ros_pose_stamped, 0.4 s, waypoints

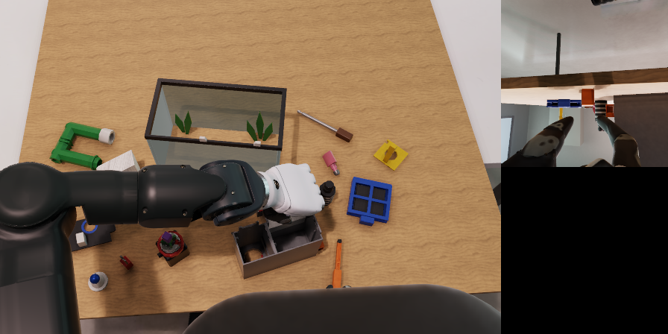R 284 -135 47, 85 -19 -49, 21 98 0, 24, tips 11 95 173, 12 139 182, -3 97 122, -22 100 124, -41 101 123. L 387 -62 142, 4 -1 -100, 29 -96 2, 24, tips -10 97 175, -10 140 186, 4 98 123, 23 100 124, 41 103 123. Camera 109 34 886, 45 -2 -89, -5 -100 0
right_pose: {position: {x: 0.2840, y: -0.1347, z: 0.0473}, orientation: {x: 0.092, y: 0.859, z: -0.054, w: 0.501}}
right_gripper: {position: 0.0237}
right_thumb: {thumb_x: 0.0111, thumb_y: 0.0953, thumb_z: 0.1734}
right_index: {index_x: 0.0116, index_y: 0.1387, index_z: 0.1819}
right_middle: {middle_x: -0.0031, middle_y: 0.0970, middle_z: 0.1222}
right_ring: {ring_x: -0.0225, ring_y: 0.0996, ring_z: 0.1241}
right_little: {little_x: -0.0411, little_y: 0.1012, little_z: 0.1234}
left_pose: {position: {x: 0.3867, y: -0.0615, z: 0.1421}, orientation: {x: 0.989, y: 0.147, z: 0.020, w: 0.010}}
left_gripper: {position: 0.0237}
left_thumb: {thumb_x: -0.0097, thumb_y: 0.0966, thumb_z: 0.1747}
left_index: {index_x: -0.0103, index_y: 0.1400, index_z: 0.1857}
left_middle: {middle_x: 0.0037, middle_y: 0.0980, middle_z: 0.1228}
left_ring: {ring_x: 0.0230, ring_y: 0.1004, ring_z: 0.1239}
left_little: {little_x: 0.0415, little_y: 0.1027, little_z: 0.1231}

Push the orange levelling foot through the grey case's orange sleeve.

right_pose: {position: {x: 0.2831, y: -0.1351, z: 0.0463}, orientation: {x: 0.092, y: 0.859, z: -0.055, w: 0.500}}
right_gripper: {position: 0.0302}
right_thumb: {thumb_x: 0.0110, thumb_y: 0.0956, thumb_z: 0.1733}
right_index: {index_x: 0.0116, index_y: 0.1381, index_z: 0.1818}
left_pose: {position: {x: 0.3898, y: -0.0899, z: 0.1347}, orientation: {x: 0.990, y: 0.141, z: 0.000, w: -0.004}}
left_gripper: {position: 0.0203}
left_little: {little_x: 0.0414, little_y: 0.1028, little_z: 0.1230}
